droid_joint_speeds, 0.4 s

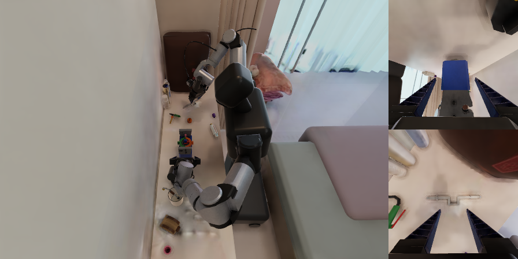R joints -24 -123 43 -141 -68 50 17, 239 -427 56, 24 -28 -93, -76 -65 0, 67. L joints 90 136 76 -124 142 23 -15, 289 64 75, 2 -71 -71, 100 2 0, 103. Camera 231 654 1118, 1 -61 -79, -100 -1 0

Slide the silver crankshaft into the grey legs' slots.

[0.08, 0.21, 0.02, 0.11, 0.19, 0.05, 0.02, 0.52, 0.00, 0.18, -0.08, 0.02, -0.07, -0.19, -0.08, 0.00]
